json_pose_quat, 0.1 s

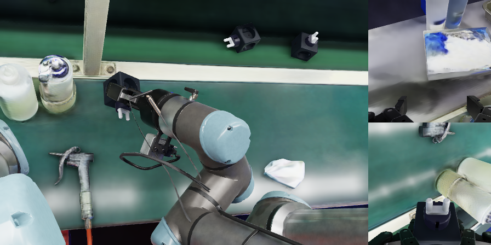R 322 12 136, 38 59 -71, -23 81 54, 59. L 380 366 564, 49 0 -87, -1 -100 0, 88. Camera -5 0 862, 38 -16 -91, 23 -94 27
{"right": {"position": [0.322, 0.012, 0.136], "rotation": [0.223, -0.052, 0.924, 0.305], "gripper": 0.059}, "left": {"position": [0.380, 0.366, 0.564], "rotation": [0.001, -0.967, 0.004, -0.254], "gripper": 0.088}}

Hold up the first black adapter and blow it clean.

{"right": {"position": [0.321, 0.012, 0.137], "gripper": 0.019}}
